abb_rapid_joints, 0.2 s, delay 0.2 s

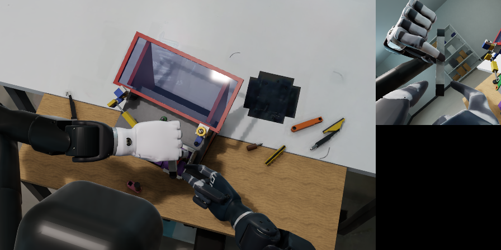R joints -45 -49 53 -43 113 8 -49, 342 -23 243, 9 97 24, 74 10 -66, 30, tips 2 89 168, 1 139 182, -12 97 120, -32 101 120, -51 103 119. L joints -76 44 -51 -36 24 11 -48, 364 13 263, 34 -8 -94, 25 -95 17, 14, tips -13 112 155, -13 154 160, 5 116 106, 20 117 104, 41 119 105. Camera -16 -147 1315, 39 13 -91, 31 -95 0
T_ROB_R: MoveAbsJ [-44.9,-48.7,53.0,-42.8,113.1,8.1,-48.5], vmax, fine, tool0;
T_ROB_R: g_MoveTo 30.0;
T_ROB_R: Set_thumb [1.6,89.1,168.2];
T_ROB_R: Set_index [1.1,139.4,181.7];
T_ROB_R: Set_middle [-12.0,96.7,120.1];
T_ROB_R: Set_ring [-32.1,100.7,119.6];
T_ROB_R: Set_little [-50.7,103.5,118.7];
T_ROB_L: MoveAbsJ [-76.4,43.5,-51.4,-35.7,24.5,10.8,-47.5], vmax, fine, tool0;
T_ROB_L: g_MoveTo 14.3;
T_ROB_L: Set_thumb [-12.9,111.5,154.9];
T_ROB_L: Set_index [-13.1,153.6,160.0];
T_ROB_L: Set_middle [4.7,115.9,106.3];
T_ROB_L: Set_ring [20.1,116.5,103.6];
T_ROB_L: Set_little [41.1,119.4,104.5];

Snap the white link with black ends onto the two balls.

T_ROB_R: MoveAbsJ [-39.5,-59.2,51.8,-44.4,100.3,11.1,-41.4], vmax, fine, tool0;
T_ROB_R: g_MoveTo 39.6;
T_ROB_R: Set_thumb [1.7,88.0,168.6];
T_ROB_R: Set_index [1.1,141.0,182.0];
T_ROB_L: MoveAbsJ [-69.1,42.9,-48.4,-35.6,28.1,16.6,-46.0], vmax, fine, tool0;
T_ROB_L: g_MoveTo 0.0;
T_ROB_L: Set_thumb [-13.0,111.4,154.9];
T_ROB_L: Set_index [-13.1,153.7,160.0];
